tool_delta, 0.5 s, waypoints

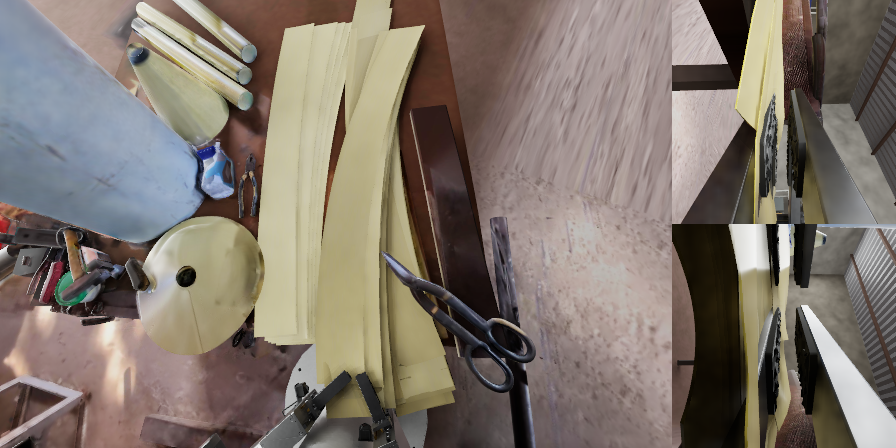R -45 669 -114, -42 -5 91, 0 -100 -5, 7. L -86 670 -113, 77 -4 64, -2 -100 -4, 7. Camera 694, -14 94 32, 99 15 0

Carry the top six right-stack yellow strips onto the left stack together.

R511533531496504497493 L531533496497504506493
